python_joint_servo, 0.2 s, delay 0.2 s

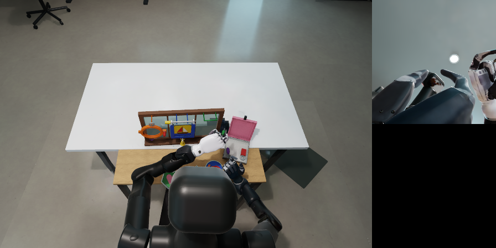R joints -20 -28 35 18 114 14 65, 371 -213 223, -12 -9 99, 73 67 15, 21, tips 1 92 167, 1 135 181, -12 97 120, -32 101 120, -51 103 118. L joints -58 15 -48 -1 94 1 8, 478 -133 295, 86 -46 -21, -26 -75 61, 13, tips -13 113 154, -13 153 160, 5 116 106, 20 117 104, 41 119 104. Camera -81 41 1200, 56 1 -83, 3 -100 1
right.servo_j([-0.346, -0.489, 0.610, 0.310, 1.983, 0.237, 1.133])
right.gripper.move(0.021)
right.move_thumb(0.001, 0.092, 0.167)
right.move_index(0.001, 0.135, 0.181)
right.move_middle(-0.012, 0.097, 0.120)
right.move_ring(-0.032, 0.101, 0.120)
right.move_little(-0.051, 0.103, 0.118)
left.servo_j([-1.015, 0.266, -0.834, -0.023, 1.649, 0.014, 0.136])
left.gripper.move(0.013)
left.move_thumb(-0.013, 0.113, 0.154)
left.move_index(-0.013, 0.153, 0.160)
left.move_middle(0.005, 0.116, 0.106)
left.move_ring(0.020, 0.117, 0.104)
left.move_little(0.041, 0.119, 0.104)

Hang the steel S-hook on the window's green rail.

right.gripper.move(0.027)
left.servo_j([-1.086, 0.339, -0.890, 0.052, 1.862, 0.034, 0.208])
left.gripper.move(0.000)
